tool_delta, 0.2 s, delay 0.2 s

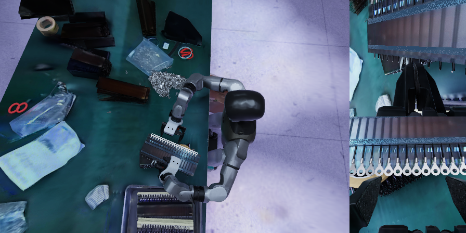R -26 1038 215, -26 70 -66, -92 3 40, 81. L -70 1036 94, -34 76 55, 78 56 -29, 0. Camera 1208, -1 95 30, 100 1 0

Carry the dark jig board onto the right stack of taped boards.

R519497505499508498501 L507501505502505505500
